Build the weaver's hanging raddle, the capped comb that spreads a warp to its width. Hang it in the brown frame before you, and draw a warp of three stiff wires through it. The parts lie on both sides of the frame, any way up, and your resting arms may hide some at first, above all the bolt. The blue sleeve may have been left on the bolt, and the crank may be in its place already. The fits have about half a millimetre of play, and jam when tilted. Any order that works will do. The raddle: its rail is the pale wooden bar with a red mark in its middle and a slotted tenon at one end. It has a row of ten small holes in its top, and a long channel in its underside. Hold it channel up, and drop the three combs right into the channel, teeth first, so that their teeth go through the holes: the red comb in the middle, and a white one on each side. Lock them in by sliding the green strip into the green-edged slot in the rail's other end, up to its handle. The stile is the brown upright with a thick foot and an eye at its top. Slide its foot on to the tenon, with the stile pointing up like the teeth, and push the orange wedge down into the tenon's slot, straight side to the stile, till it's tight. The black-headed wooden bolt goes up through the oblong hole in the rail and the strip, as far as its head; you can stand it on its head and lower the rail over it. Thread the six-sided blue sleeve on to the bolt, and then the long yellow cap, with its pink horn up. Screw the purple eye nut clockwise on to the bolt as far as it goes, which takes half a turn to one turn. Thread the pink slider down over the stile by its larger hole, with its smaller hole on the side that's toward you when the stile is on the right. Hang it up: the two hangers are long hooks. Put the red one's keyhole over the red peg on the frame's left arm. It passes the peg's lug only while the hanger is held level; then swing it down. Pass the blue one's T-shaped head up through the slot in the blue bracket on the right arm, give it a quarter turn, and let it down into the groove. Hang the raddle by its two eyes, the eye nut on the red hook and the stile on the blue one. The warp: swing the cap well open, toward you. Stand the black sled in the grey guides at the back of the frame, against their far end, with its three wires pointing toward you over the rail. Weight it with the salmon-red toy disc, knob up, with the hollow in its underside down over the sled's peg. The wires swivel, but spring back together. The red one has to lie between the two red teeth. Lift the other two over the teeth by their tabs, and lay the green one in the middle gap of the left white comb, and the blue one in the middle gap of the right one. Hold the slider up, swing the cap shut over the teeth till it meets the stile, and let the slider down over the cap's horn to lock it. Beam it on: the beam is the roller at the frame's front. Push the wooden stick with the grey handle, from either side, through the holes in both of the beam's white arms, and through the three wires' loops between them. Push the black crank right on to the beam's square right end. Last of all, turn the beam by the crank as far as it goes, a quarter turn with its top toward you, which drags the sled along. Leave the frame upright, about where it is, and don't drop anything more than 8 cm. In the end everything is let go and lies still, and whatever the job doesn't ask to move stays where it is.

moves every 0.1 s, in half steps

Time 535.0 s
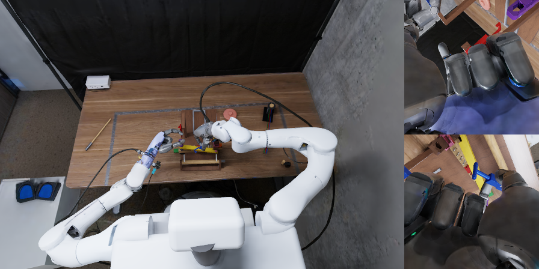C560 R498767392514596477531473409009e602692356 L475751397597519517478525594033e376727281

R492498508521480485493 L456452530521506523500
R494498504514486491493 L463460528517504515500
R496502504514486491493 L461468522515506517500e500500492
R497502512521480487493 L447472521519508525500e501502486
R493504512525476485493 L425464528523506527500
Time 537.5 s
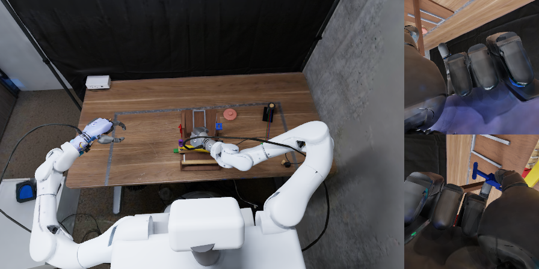C560 R498773408528568567584516448009e597684359 L405750401547586519508474596033e374721279

R507508516516486495493 L442514489501500520500
R513514519516486493493 L428514489501498522500e502504502
R511510513510492496493 L456506494501498514500e504510500
R513510517514488495493 L486492501
R517512525522480491493 L500492502
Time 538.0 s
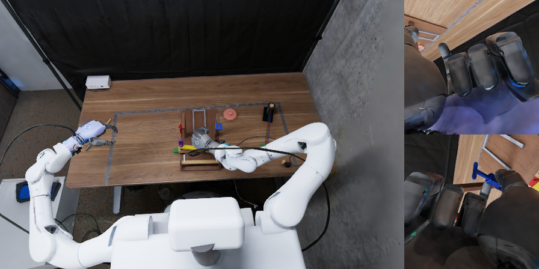C560 R499775412521557580591519463009e599684358 L395753400536591520510475596033e374721279

R527520527525478489493 L500494500
R531520528525478489493 L502496500
R533516526525476487493 L502496500
R537512524525476487493 L500496500
R541508522523474487493 L500496500
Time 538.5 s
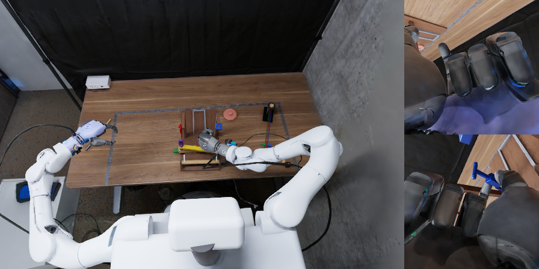C560 R505777417507538592598517486009e602685355 L395753400536591520510475596033e374721279

R543506520519472487493 L500496500
R545498516517474485493 L500496500
R544492510513476485493e540490458 L500496500
R532492506509482488493e540500458 L500496502
R526490507504488494493
